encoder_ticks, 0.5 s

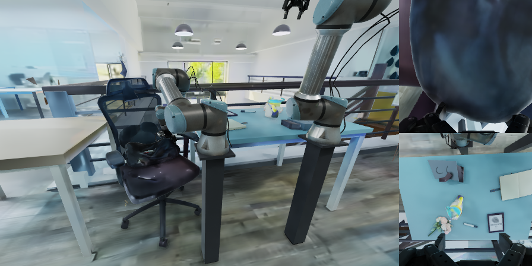R joints 74 -104 54 -57 -87 -15, 350 -262 664, 29 -3 -96, 2 100 -3, 87. L joints 101 -20 62 33 106 241, 641 500 -207, 31 -21 -93, 77 63 12, 88. Camera -661 506 350, 92 -18 -34, -19 -98 0
2885,863,2667,1402,1057,1872,87,3200,1816,2751,2419,3250,4790,88

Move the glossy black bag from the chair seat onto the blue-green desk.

2885,863,2667,1402,1057,1872,88,3189,1768,2863,2359,3254,4830,88
